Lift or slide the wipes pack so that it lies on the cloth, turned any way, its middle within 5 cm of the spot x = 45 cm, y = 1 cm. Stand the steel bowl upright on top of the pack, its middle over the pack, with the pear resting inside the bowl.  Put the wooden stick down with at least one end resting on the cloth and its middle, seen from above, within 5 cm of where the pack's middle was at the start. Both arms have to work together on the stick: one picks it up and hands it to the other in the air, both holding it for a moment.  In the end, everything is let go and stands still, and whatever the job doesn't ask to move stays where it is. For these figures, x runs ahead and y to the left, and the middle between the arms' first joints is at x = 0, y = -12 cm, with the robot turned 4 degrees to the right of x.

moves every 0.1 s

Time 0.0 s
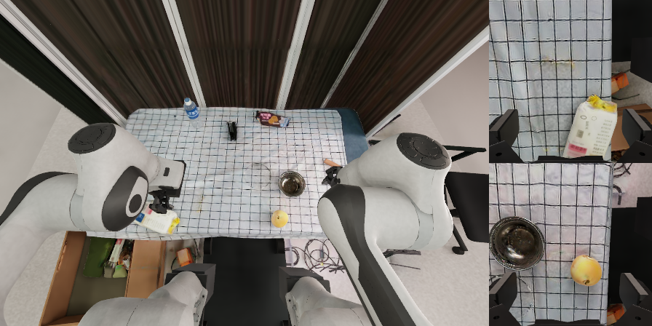C566 R563639284499600502496502400085e560556164 L441640289501600498494498400085e435555172

R514507507500503500479 L488509494500492500500
R529515513500506500479 L476518489500484500500
R550526522499510500481 L460531481500474500500
R566537528498512499495 L448541474501467501500
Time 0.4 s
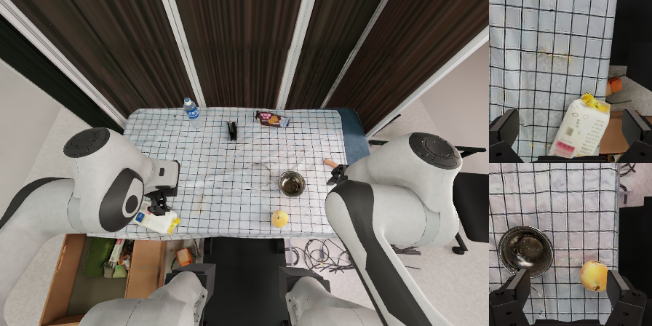C566 R570641288498600505489504401064e560554168 L435644287502600497510496401085e437555171

R574544532496513499500 L441546469502463501500
R577547534496513499500 L439546466502462502500
R577545536495513499500 L440545465502461503500
R577543537495512498500 L442544466502461503500
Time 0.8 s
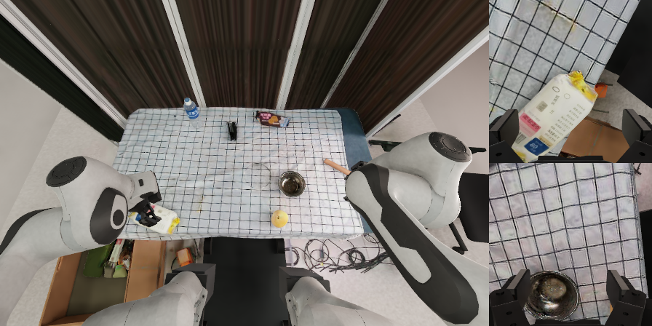C566 R592653296498600504474504404064e562549185 L417658279503600497547496412085e443556171

R577542538495512498500 L443544467502461503500
R577542538496512498500 L443544468502462503500
R577543538496512499500 L443546469501462503500
R576543537496512499500 L443549470500462502500
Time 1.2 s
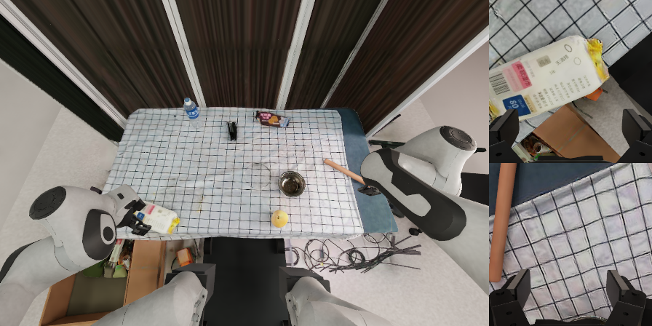C566 R614664305500600502460502408064e568548208 L401669271501600502578500437085e448555174

R575544538497513500500 L446556472498465501500
R574545539498513501500 L449562474497469500500
R570550538498512501500 L461564480496480500500
R568556537498511501500 L473563485496489500500
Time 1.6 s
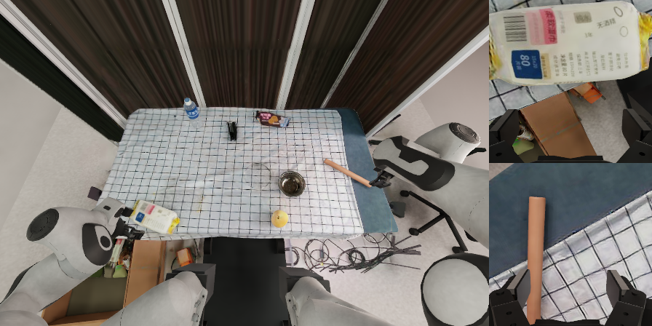C566 R635675314501600501447501415064e576554229 L387684264500600503592501462085e445550188

R552559529498507501500 L485547491496495500500
R537560523499503501500 L492530494496498500500
R520543515 L494515496497499500500
R508525510 L494504499
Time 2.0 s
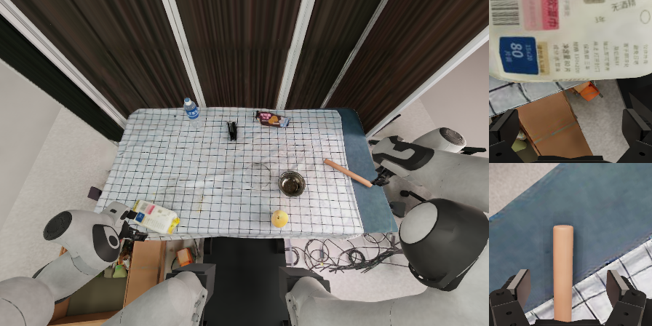C566 R646691319501600499443500418064e582562244 L386693262501600500593499464085e436547201

R502509508 L494501500
R499500506 L495501499
R499499505 L496502498
R499501502 L497502498
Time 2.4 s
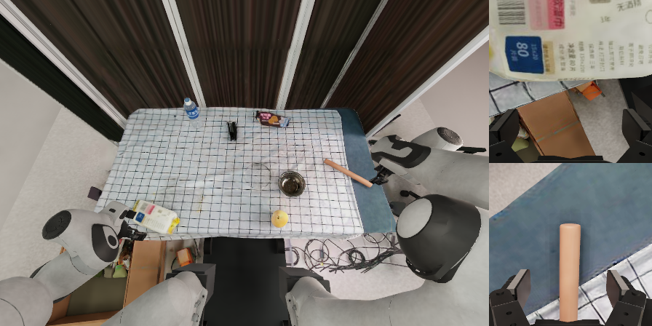C566 R647692321501600500443501417064e583564246 L384693263500600500593500464085e436547201

R499502499 L498502498
R499502498 L499502499
R499502498 L499502499
R498502499 L499502500
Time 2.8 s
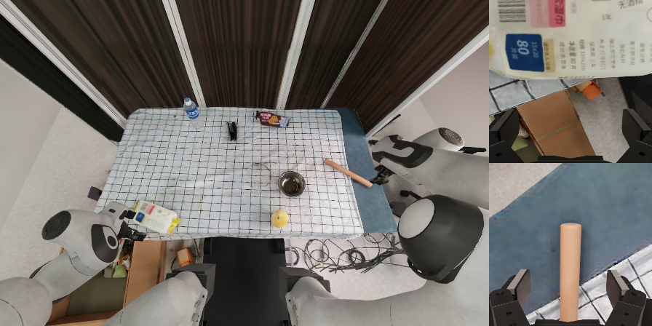C566 R647692321500600501444501417064e584564245 L384693262500600500594500465085e436547201

R498502499
R499502499
hold
hold
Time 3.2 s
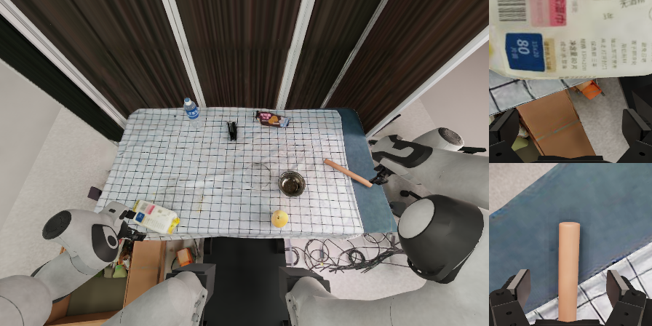C566 R647692321500600500444500417064e584564246 L384693262500600500594500465085e435547202

hold
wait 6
R499512501 L500512491498498498500
R498525502500501499500 L499525481497496497500
R498537503500502499500 L499539480497496497500
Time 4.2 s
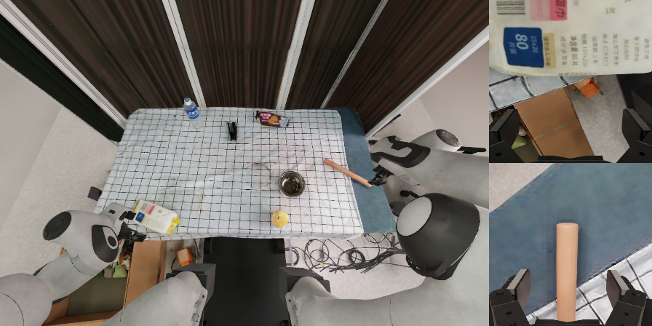C566 R646695321499600500443499418064e584565247 L383696261501600499594499467085e433547205

R497545504 L500550482498497498500
R497542504 L502551490500499500500
R498535504 L503549497501500501500
R500527504 L507534507
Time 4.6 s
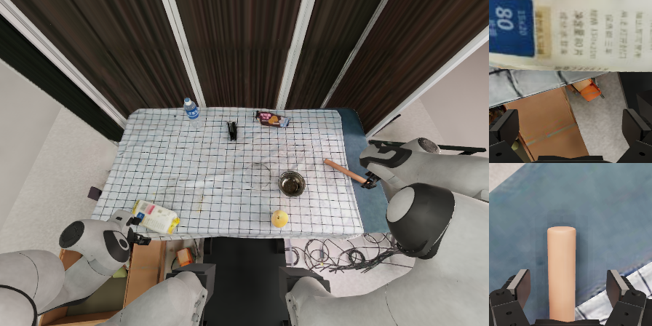C566 R645708320500600498442498419064e586570253 L383709257500600500595500470085e423549219

R502522505 L510520516
R503513506 L511507525500503500500
R504506507 L510499530501503500500
R503502507 L515497536501506500500
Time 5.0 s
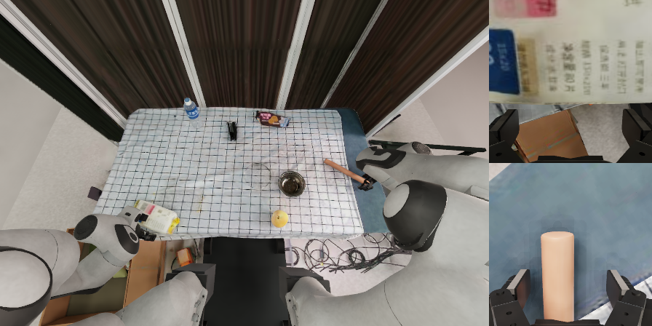C566 R645712320500600498442498419064e587573255 L385712263499600500594500466085e420552228

R503499508 L521498538500510499500
R502499507502500500460 L528500540499513499500
R502499507501500500460 L531501542499515499500
R501500505501500500460 L534502542499516499500
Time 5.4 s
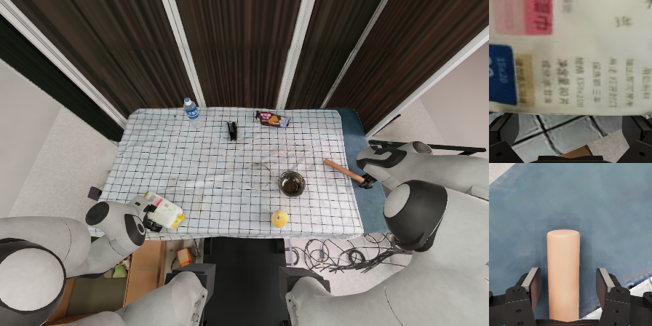C566 R645712321500600499442499419040e587573255 L392711274499600501589501454085e422552230

R501501503501500499460 L534502540499516499500
R500502501500500499467 L535503538498516499500
R500502500500500500475 L536502536498516499500
R500502500500500500475 L538502535498516499500
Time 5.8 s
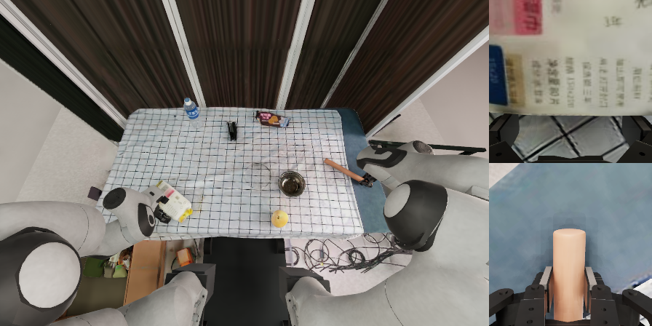C566 R646712322500600500442500419024e588573255 L401712285499600501579501439085e425553235

R500502500500500500475 L539501533498516499500
R500484500 L541501531498516499500
R500466500 L542501530498516499500
R498440499 L544501528498517500500
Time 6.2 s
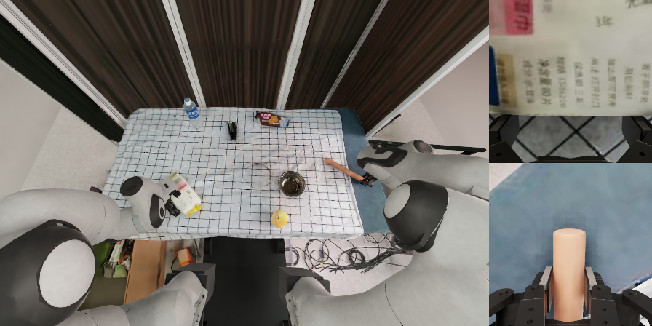C566 R646710323500600501442501419024e587572254 L412712294500600501568501426085e427554238

R496416497 L544501526498517500500
R476411495498496500490 L546501524499516500500
R456415492498494499490 L546501522499516500500
R431441491498490499490 L547500520498516500500
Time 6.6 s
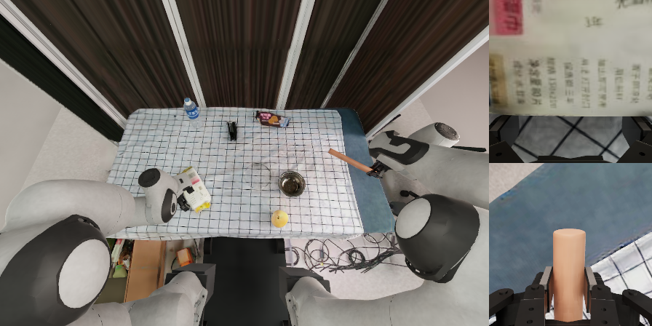C566 R641688327499600502446501416024e582563245 L425712301500600501554501416085e431555241

R414467487498486499490 L548500518498516500500
R406486483497484499490 L549500516498516500500
R405495481497483498490 L550500514498517500500
R409495483498483498490 L548500511498517500500
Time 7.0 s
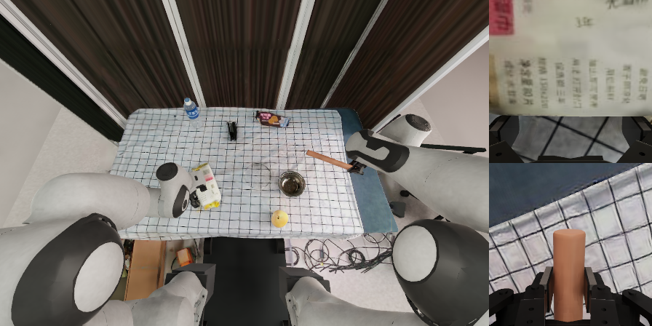C566 R614684328498600500462500408024e573557238 L438712305500600501539501408085e434556243

R413492484499483498490 L546500510498517500500
R415489485500483497490 L532500507499512500500
R417488486500484497490 L519500504499508500500
R418488486501484497490 L502484500499504501500
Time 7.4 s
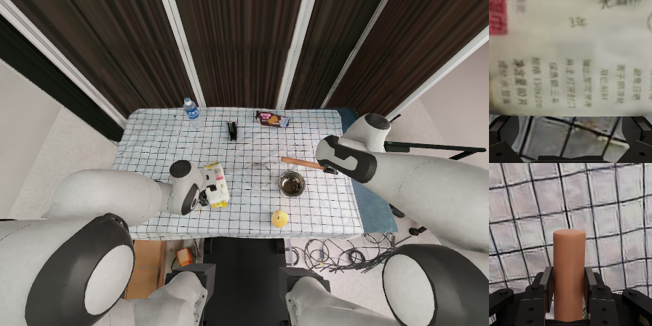C566 R586684329498600499480499402024e567554234 L448712307501600501529501404085e437556244

R418488487501483497490 L492468497499503501500
R420489487501483497490 L489444497
R421490488500483497490 L489422496
R422490488500483497490 L492407495
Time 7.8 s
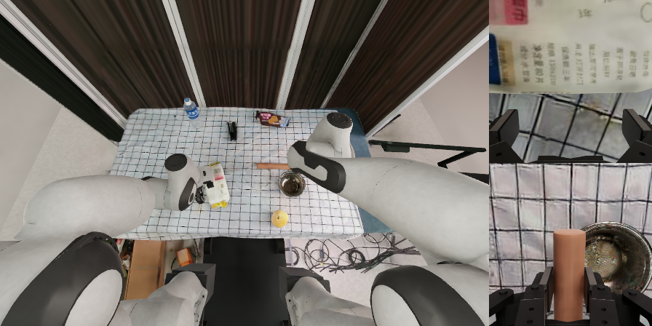C566 R559683329497600500499500400024e561553232 L445702309500600499528499404085e437553236

R423491489500483497490 L497400492
R424491490501483496490 L501411490
R424490493501483496490 L504426489
R428490493501486496490 L506454488
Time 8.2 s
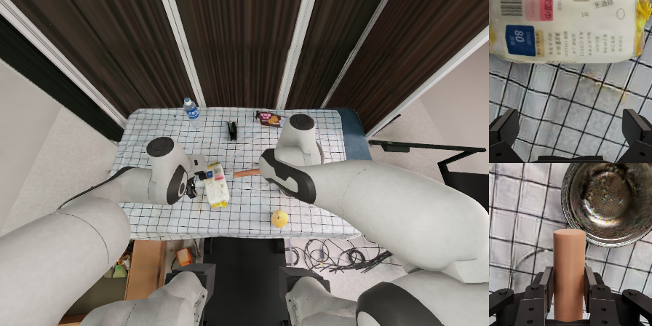C566 R532682327497600500518501402024e556553232 L443678309497600501528501404085e439547214

R431492493500488496490 L507476489499502497500
R438495491500493496490 L509490490498502497500
R444498489499496496490 L509497490498502496500
R447499487499499496490 L509497492498502496500
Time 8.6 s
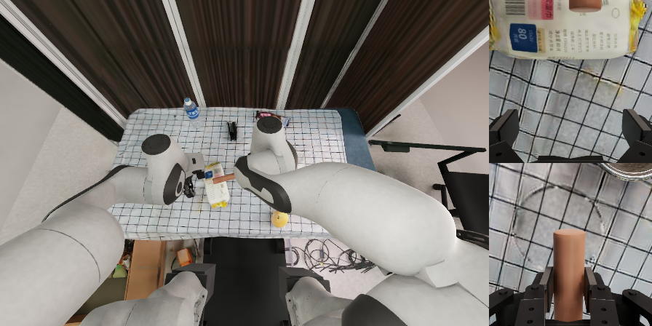C566 R510680325496600501527502404024e551554233 L443675308497600501528501404085e439547209

R449499485499500496490 L509496492499502496500
R449498484499501496490 L508503493499501497479
R448498483499501495490 L506510495500501499479
R453497484500501495490 L504515496500500500480
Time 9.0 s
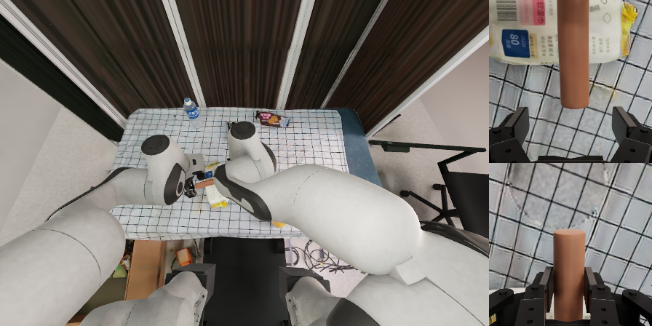C566 R492681320496600500528501404024e547555234 L444676307500600499527499404066e439547210

R457498486500501495490 L503519498501500500495
R475498492500501496490 L502516500
R491498497500501496490 L502513502
R504498501500501495490 L502508503
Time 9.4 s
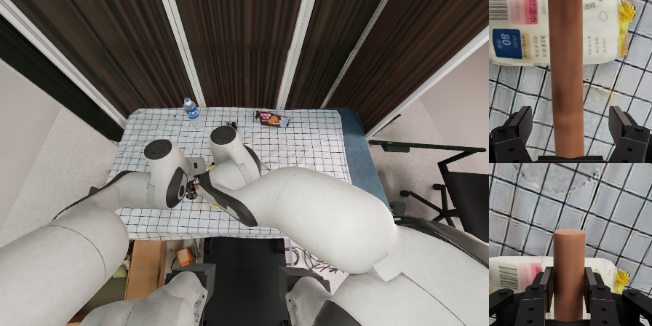C566 R481681317496600499528501404024e543557235 L444679305500600499526499404064e439547211

R510497502500502495490 L502506504
R510497502501502495490 L502504504
R508497502501501496490 L502504504
R505497500 L501504503
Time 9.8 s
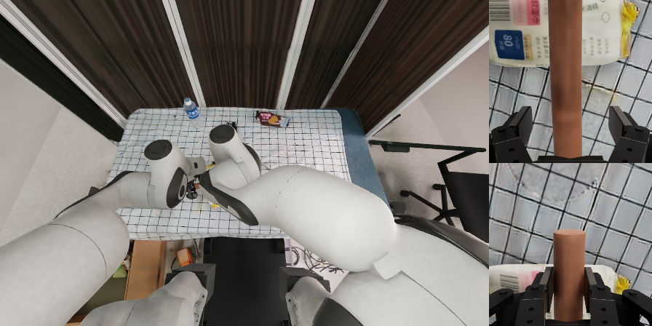C566 R483681317500600500527500404024e543557236 L444679306500600500526500404064e439547211

R502498499 L501504502
R500498498 L501503501
R500498498
R500498498
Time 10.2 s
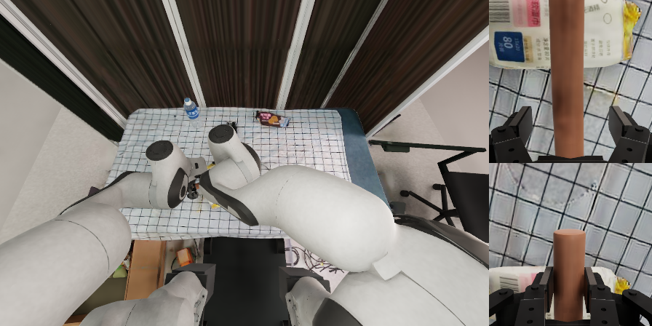C566 R483681317501600500527499404024e543557236 L445681307500600500526500404064e439547213

R500498499
R501498499
R501498499
R501498499
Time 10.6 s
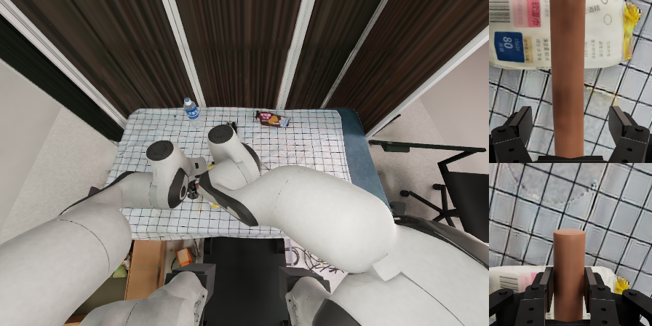C566 R483680317501600500527500404024e543557235 L445681306500600500527500404064e439547213

hold
hold
hold
hold
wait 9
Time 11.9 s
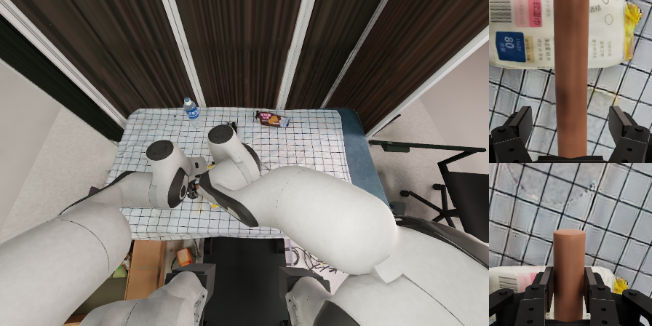C566 R483680317501600500527499404024e543557235 L445681307500600500527500404064e439547213

hold
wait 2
L500499499500500500460
L500499499500500500460
L500499499500500500460
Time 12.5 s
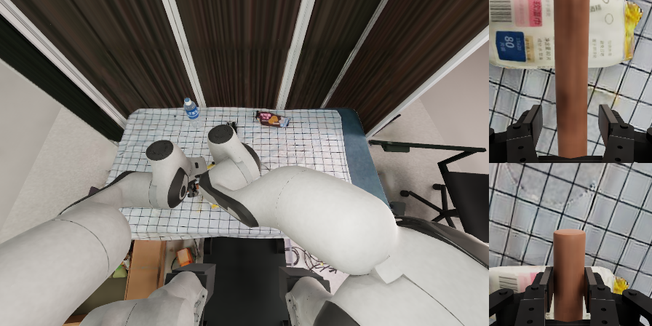C566 R483680317501600500527500404024e543556235 L445681307500600500527500404040e439547213

L500499499500500500460
L500499499500500500467
L500499499500500500475
L500499499500500500475
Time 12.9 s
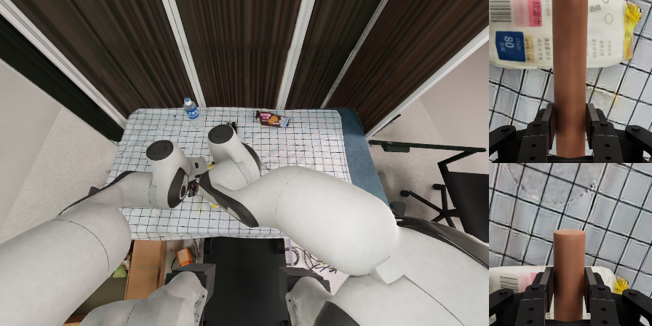C566 R483680317501600500527500404024e543556235 L445680307500600500527500404025e439547213

L500500499500500500475
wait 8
R500501500500500501522
R500501500500500501522
R500500500500500501522
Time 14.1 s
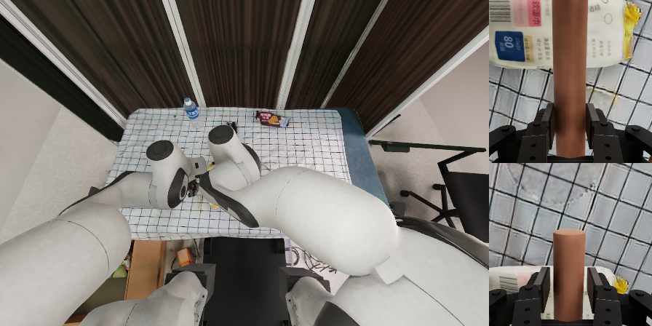C566 R483680317501600500527500404038e543556235 L445680307500600500527500404025e439547213

R500500500500500500515
hold
R500498501
hold
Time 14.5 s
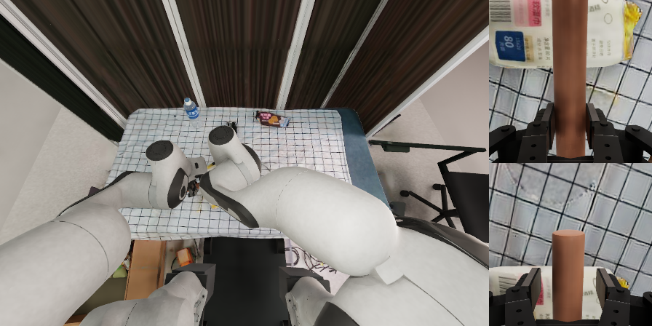C566 R483680317500600500527500404047e543556235 L445680306500600500527500404025e439547212

hold
hold
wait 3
R515493504 L483500496
R530485508 L467500491
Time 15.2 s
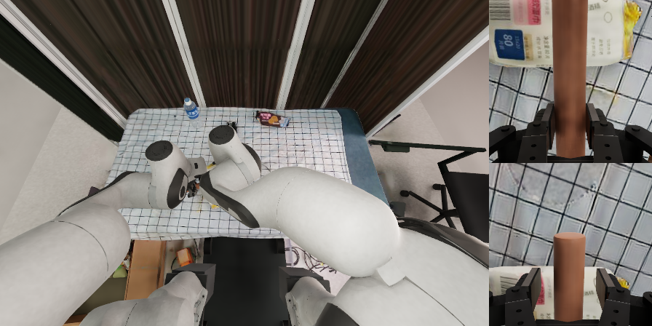C566 R484679318501600501527500404047e544556234 L443681306500600500528500404025e439547212

R549483510497508501500 L444501481
R562482508495515503500 L428501474
R567489503493525505500 L420502466
R567496498492531506500 L419503462
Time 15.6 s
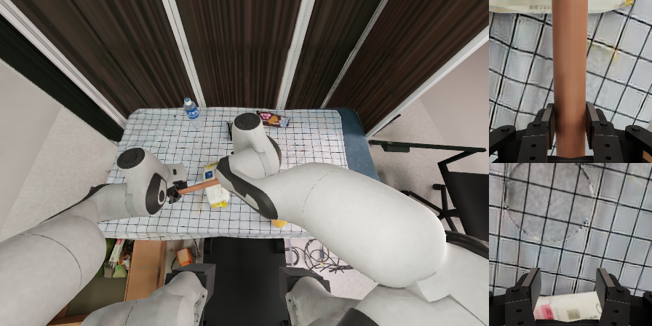C566 R502675322498600496512497401047e549554231 L424682299500600498529498404025e437547208

R565503494491535507500 L421504460
R562506492490537507500 L424505460
R560507493490539507500 L425506462502502500490
R559506494489539506500 L425506462
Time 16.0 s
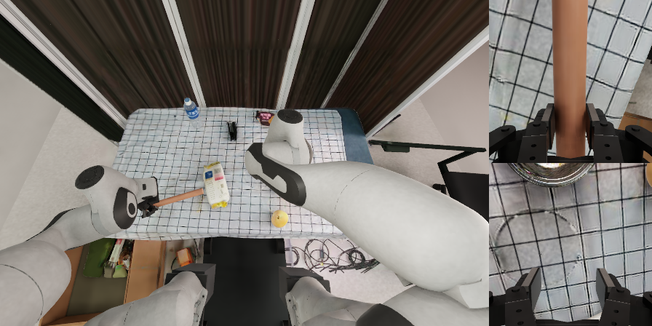C566 R523677321488599490476487404047e555552229 L401683287501600498529498404025e434547203

R558505495489540506500 L425512464502502501490
R558504495489540507500 L425519464502502502490
R558504496490540507500 L437533470501502502490
R558504496490540507500 L447547476
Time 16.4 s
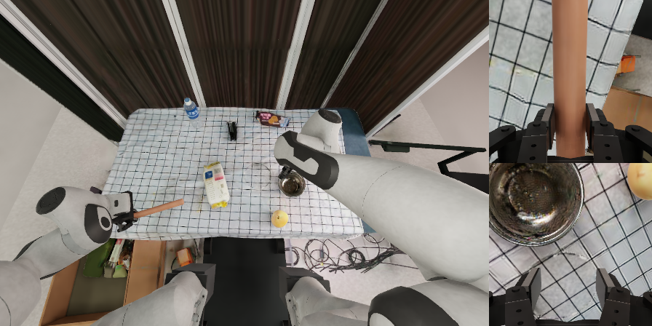C566 R542678320477596487443475422047e559552229 L382686276501600502529502404025e431547203

R558503497490540507500 L463559485498503501490
R557504497489539507500 L474566492497503501490
R556504499489539507500 L482560497497502501490
R556506500489539507500 L486551500496502501490
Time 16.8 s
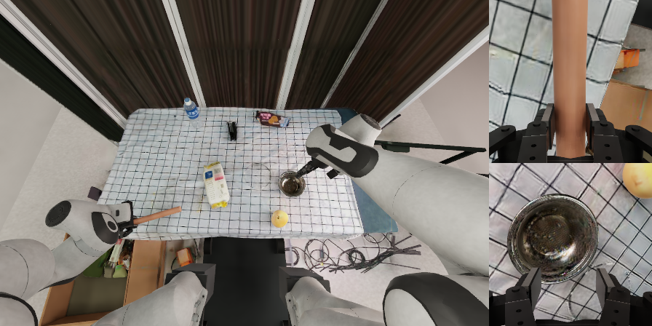C566 R562679319465593489420465452047e564552229 L376701272501600502528502404025e424549218

R555513502489539507500 L488541504497502501490
R555520504489539507500 L489533507
R537533504491527505500 L489524508
R519543505493516504500 L489517505
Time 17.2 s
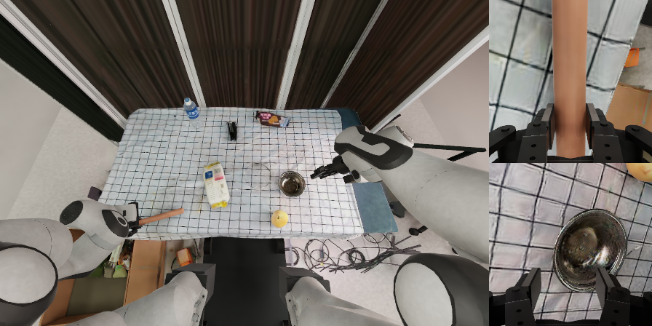C566 R577683317457590495411457484047e569553232 L377708273501600500527500404025e420552228

R504536508496508502500 L489513503
R497526512498504501500 L488510502
R497514514 L489509502
R498506514 L489509502
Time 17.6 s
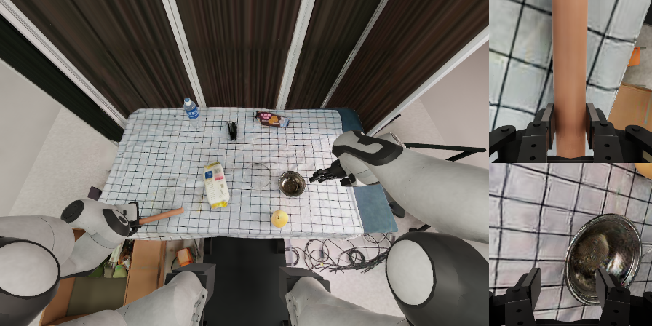C566 R578690316456589493411455489047e570556237 L376709273501600501527500404025e420552230

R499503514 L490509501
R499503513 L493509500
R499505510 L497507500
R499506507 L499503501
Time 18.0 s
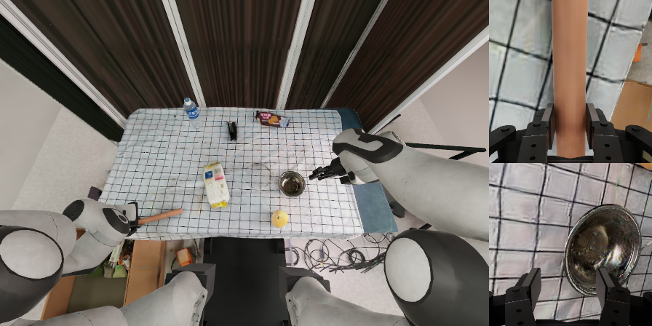C566 R578689318455589495411455489047e570556238 L373711273500600500526500404025e418554233

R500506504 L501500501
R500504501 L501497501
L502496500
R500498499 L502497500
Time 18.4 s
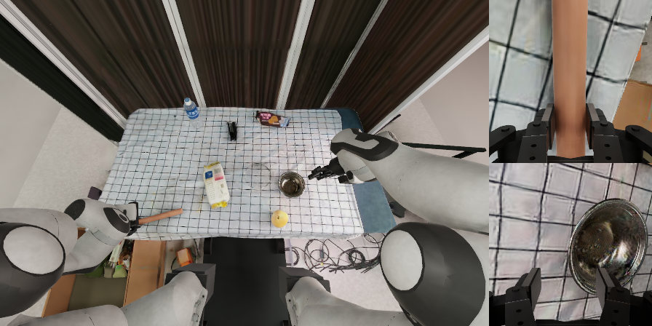C566 R578691319455589494411455489047e570557240 L373712273500600499526499404025e417554234

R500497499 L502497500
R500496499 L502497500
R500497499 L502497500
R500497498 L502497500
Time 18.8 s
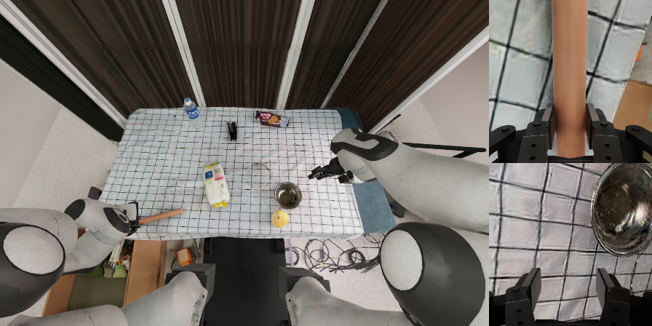C566 R578691320455589494411455489047e570557240 L373712273500600499526499404025e417554234

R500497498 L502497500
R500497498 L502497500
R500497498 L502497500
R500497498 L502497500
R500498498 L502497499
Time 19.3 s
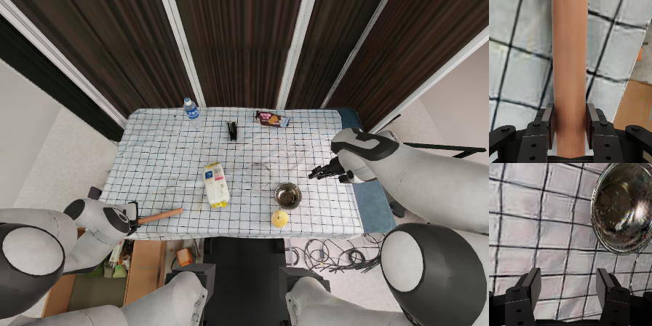C566 R578691320455589495411455489047e570557239 L373711274500600500526500404025e418554234

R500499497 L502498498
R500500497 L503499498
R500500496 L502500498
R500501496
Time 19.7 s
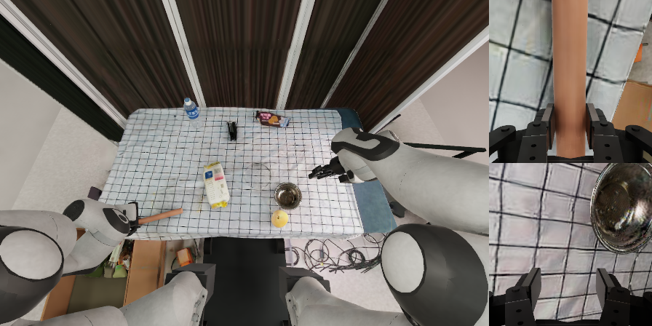C566 R578691320455589495411455489047e570557239 L374711273500600500526500404025e418554233

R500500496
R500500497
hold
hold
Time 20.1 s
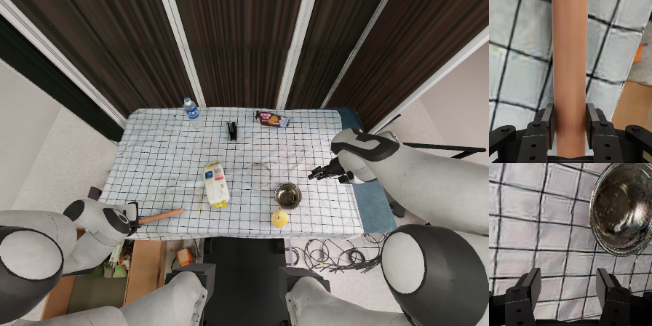C566 R578691319455589495411455489047e570557239 L374711273500600500526500404025e418554233

hold
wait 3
R493500483 L500500500500500500535
R487500467 L500500500500500500535
R482499456 L500500500500500500535
